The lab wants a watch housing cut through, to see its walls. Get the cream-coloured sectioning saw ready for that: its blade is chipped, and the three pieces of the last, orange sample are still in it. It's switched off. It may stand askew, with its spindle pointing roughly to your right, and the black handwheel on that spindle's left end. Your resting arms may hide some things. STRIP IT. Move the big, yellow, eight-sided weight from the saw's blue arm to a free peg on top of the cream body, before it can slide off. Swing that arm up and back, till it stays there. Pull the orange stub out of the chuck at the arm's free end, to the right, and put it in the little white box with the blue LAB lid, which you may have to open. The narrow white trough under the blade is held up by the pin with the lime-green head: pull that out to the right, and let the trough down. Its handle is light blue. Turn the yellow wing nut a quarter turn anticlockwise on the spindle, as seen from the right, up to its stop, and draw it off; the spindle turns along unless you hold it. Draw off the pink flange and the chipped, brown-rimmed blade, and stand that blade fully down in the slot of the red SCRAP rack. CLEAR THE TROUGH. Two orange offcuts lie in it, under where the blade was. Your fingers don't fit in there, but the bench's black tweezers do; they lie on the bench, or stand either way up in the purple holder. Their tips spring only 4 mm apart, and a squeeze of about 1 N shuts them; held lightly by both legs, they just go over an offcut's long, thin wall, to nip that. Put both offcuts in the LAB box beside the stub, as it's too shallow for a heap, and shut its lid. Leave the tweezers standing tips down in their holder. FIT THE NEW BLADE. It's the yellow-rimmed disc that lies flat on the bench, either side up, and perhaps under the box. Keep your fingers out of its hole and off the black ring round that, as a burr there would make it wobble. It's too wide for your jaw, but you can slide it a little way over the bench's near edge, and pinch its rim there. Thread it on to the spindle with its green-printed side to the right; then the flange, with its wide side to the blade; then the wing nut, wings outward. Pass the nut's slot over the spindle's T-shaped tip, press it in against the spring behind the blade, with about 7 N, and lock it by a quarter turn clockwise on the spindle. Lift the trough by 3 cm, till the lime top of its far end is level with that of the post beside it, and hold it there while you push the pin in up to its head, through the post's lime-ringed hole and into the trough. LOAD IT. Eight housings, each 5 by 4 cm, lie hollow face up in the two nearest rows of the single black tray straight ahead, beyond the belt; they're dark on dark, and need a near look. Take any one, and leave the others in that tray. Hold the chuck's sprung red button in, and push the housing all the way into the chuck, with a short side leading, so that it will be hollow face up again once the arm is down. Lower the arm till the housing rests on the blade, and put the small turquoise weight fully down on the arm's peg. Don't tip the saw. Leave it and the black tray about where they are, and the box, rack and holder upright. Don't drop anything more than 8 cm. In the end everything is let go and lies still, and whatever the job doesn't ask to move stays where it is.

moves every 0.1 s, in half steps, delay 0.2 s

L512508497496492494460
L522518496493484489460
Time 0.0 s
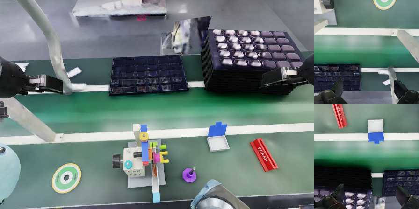C556 R583588327498589546400500495088 L424588319497588547400500494087

L537528492487474483460
L543534491485472481471
L561546488478460472486
L573554485474452466500
L583564484471444460500
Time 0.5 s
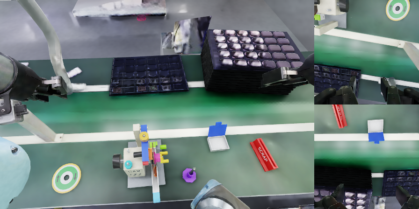C556 R583588327498589546400500495088 L431593317501592538404511476042

L585564482471442460500
L587566482471440460500
L589564482469440460500
L587564482471442460500
L587564484471442460500
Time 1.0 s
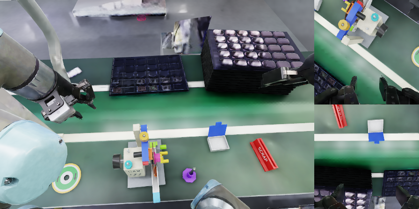C556 R583588327498589546400500495088 L450608313518596520431527432042

L587564482471442460500
L587564484469442460500
L587562484469442460500
L585562484471442460500
L571550485476452468500
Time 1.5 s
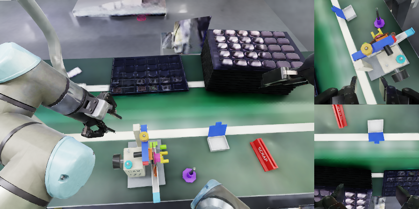C556 R583588327498589546400500495088 L472623309543589511483520404042

L555540488482462475500
L541528493485474481500
L536528494487476483500
L522516498493486489500
L510508499496494496500
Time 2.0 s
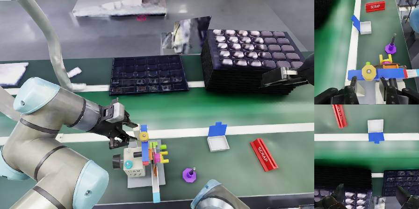C556 R583588327498589546400500495088 L482631307555582513510508401042

hold
hold
hold
hold
L506506502500502500500
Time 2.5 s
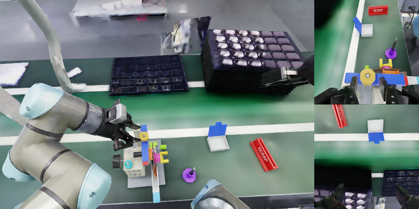C556 R583588327498589546400500495088 L484632307557582513512507401042

L512514503500504502500
L520526505500506502500
L526536504500506502500
L522536503
L518528501
L508514501
L504506500
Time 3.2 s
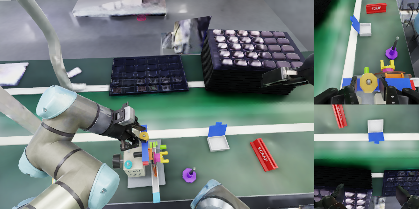C556 R583588327498589546400500495088 L488638308556582511509507401042

L500502500500500500460
L500502500500500500460
L500502500500500500460
L500502500500500500467
L500502500500500500468
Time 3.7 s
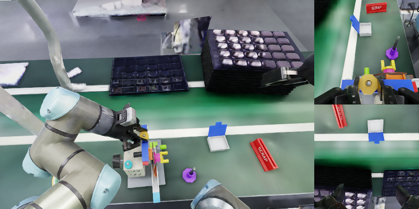C556 R583588327498589546400500495088 L489638308556582511509507401033

L500502500500500500468
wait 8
L500490498
L500478498
L500458498
L502446498
L493452491
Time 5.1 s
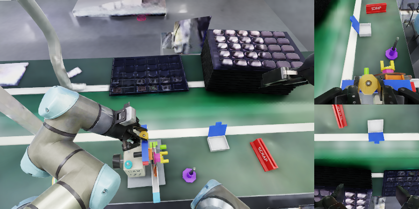C556 R583588327498589546400500495088 L489636308556582511509507401033

L483464487498500500490
L458484475494500498490
L442490466492500497490
L431510459492500497490
L435526459492500499490
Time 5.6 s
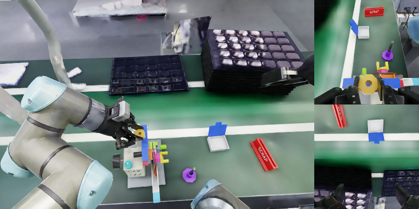C556 R583588327498589546400500495088 L483629304557582508510504401033

L456552475
L477568486
L494564496
L498548498
L500520500
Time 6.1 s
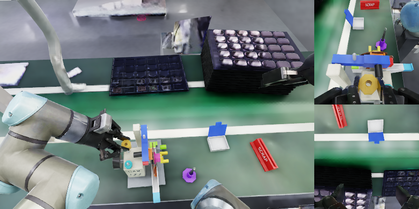C556 R583588327498589546400500495088 L474640299557582506510500400033

L500510500
hold
hold
L500506498496502500490
L500512498494502500490
L500518498
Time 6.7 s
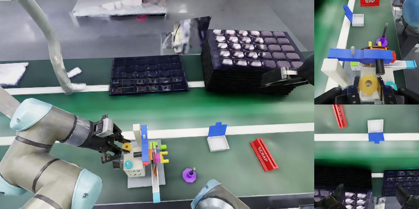C556 R583588327498589546400500495088 L474642299557582505509500400033

L500516500
L500522500
L500526500
L500528500
L500524500
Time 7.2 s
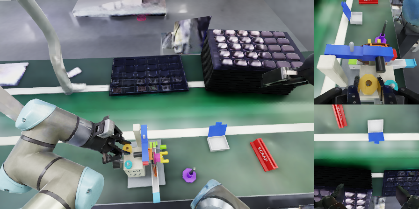C556 R583588327498589546400500495088 L474646299557582503509498400033

L500514500
L500506500
hold
hold
R490506497498498504500 L500500500500500500514
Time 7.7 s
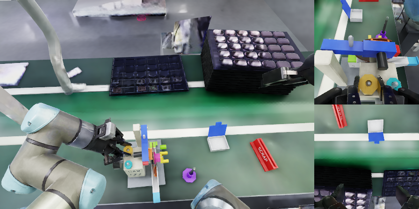C556 R583588327498589546400500495088 L474649299557582503509498400033

R478512497495496508500 L500500500500500500510
R451528491489492517500 L492488499500500500510
R429540487484488523500 L484476499500500500505
R399556481478482533500 L476464498
R383564480475480538500 L476464498
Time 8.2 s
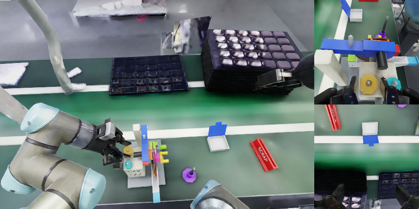C556 R574593325486591539401489490088 L472647298557582503509497400042

R371572477471478544500 L484476499
R371572477471478544500 L494488502
R371572475471476544500
R371572475471476544500
R371572475471476544500
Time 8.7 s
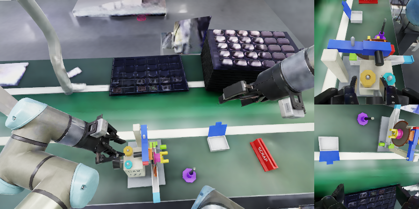C556 R549607321455587517411458481088 L469643298557582503509498400042

R371572475471476546500
R371572477471476546500
R371574477469476546500
R373572477469476546500
R375572477469476546500
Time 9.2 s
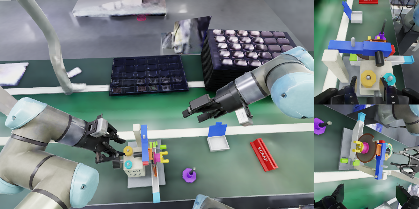C556 R520623315426566488436426480088 L469643298557582503509498400042

R391562481473480540500
R405554483478482535500
R437536488484488523500
R456524493489492515500
R482510499496496506500
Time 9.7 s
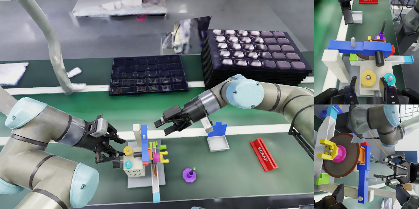C556 R496637311414537465464407489088 L469643298557582503509498400042

R492504499
hold
hold
hold
R490504495500500500467
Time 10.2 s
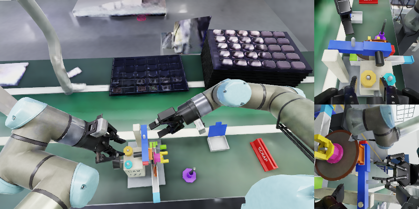C556 R494638311414534463467406490088 L469643298557582503509498400042

R481508491500500500467
R467516486500500500468
R459518481500500502484
R461518481
R467516486
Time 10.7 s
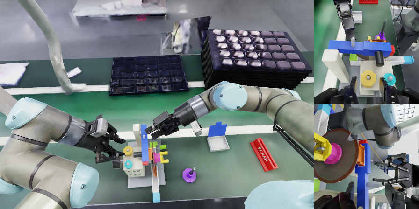C556 R489640309414534463467406490055 L469643298557582503509498400042

R482508493494502498500
R492500497490504495500
R500494502482508493500
R500492504481508491500
R500488506471512488500
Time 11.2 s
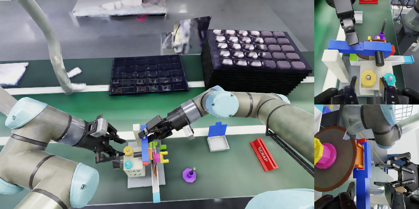C556 R485642307414534463465406496055 L469643298557582503509498400042

R499484508465514484500
R499480512453518481500
R499478516447522476500
R499478520444524476500
R497480520444524474500
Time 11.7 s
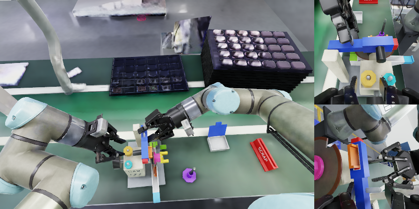C556 R485638309414534463454418533055 L469643298557582503509498400042

R496480524444522476500
R496484526442522476500
R498490528442522476500
R498492528442524474500
R496496528442524474500
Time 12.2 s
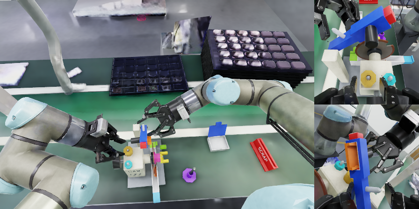C556 R485635314414534462450447568055 L469643298557582503509498400042

R496498528442524474500
R496502528442522476500
R498504526444524476500
R497504522451520479500
R497506518459518481500
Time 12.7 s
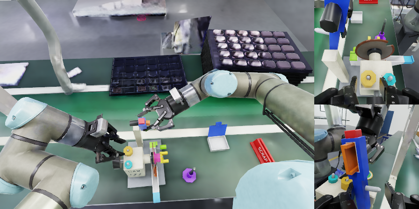C556 R484634320414534462458494591055 L469643298557582503509498400042

R499506514469512488500
R499506510475510490500
R499502508480508493500
R500502506484506493500
R500502504492504495500
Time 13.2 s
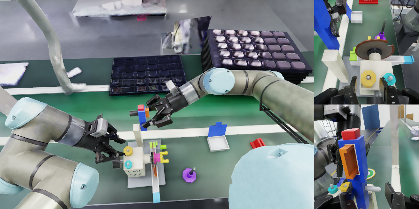C556 R484635322414534463468521592055 L469643298557582503509498400042

hold
hold
hold
hold
hold
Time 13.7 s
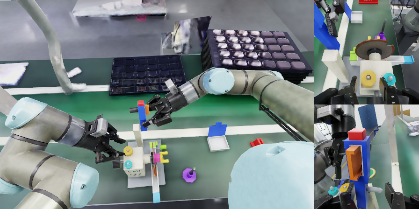C556 R484636323414534463471525592055 L469643298557582503509498400042

hold
R510496505 L502490506506504500500
R519492509 L503478512512506503500
R545482519496498498500 L510446529528516504500
R560474526492496497500 L515422541540522505500
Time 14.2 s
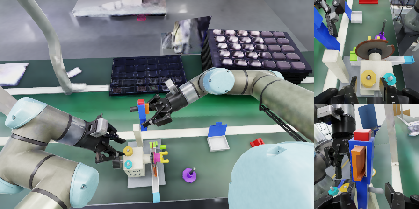C556 R485635324414534463471525592055 L469642299557582504507500400042

R557474522473488486500 L520392560556532504500
R539476513455482479500 L523378568564536504500
R526480506440476470500 L527370574572540505500
R526478504438476468500 L531374574572540507500
R520480505438476468500 L537404575570538507500
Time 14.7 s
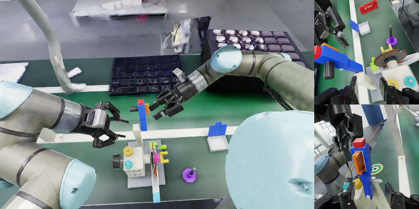C556 R496629327424532444466554577055 L474617314558577527481545413042

R516480505438476468500 L545426579568538507500
R505482508438474468500 L545462571560534506460
R501484508438474468500 L544476563552530506460
R493486510438474468500 L531490542536520504461
R491488509438476468500 L522494530526514502477
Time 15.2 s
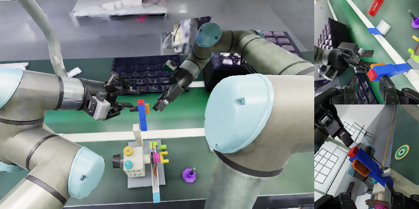C556 R498625328442518420472587540055 L483604328564563544460576448026

R487488509436474468500 L509498511512506501492
R487488511436474468500 L504500504
R487490509444478472500
R489492509454482475500
R494494506469488484500
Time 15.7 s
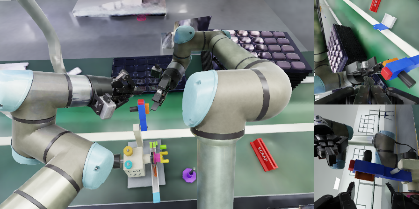C556 R495621331460488409493599490055 L486603332566559547457581460002

R496496506479490489500
R498498502490496495500
hold
hold
hold
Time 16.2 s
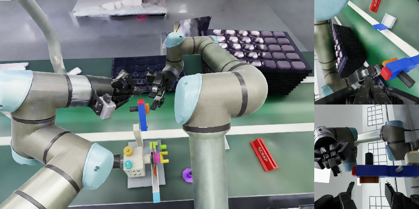C556 R494620331464477409503597474055 L486603332566559547457581460002

hold
R495498488
R490494473
R485490461
R485488461
R492494475 L500508498
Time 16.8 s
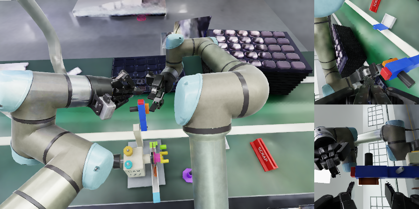C556 R493620328464477410503596474055 L486603332566559547457581460002

R497496490 L500516496
R500500500500500502460 L502526494
R500498500500500502460 L502530494
R500500500500500500460 L502528494
R500500500500500500461 L502522496
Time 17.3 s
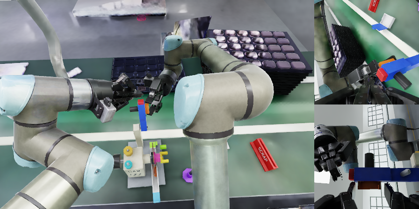C556 R492619325464476410502597474040 L486607331566559547457581460002

R500500500500500500461 L502512498
R500500500500500500461 L502508500
L502504500
L502504500
hold
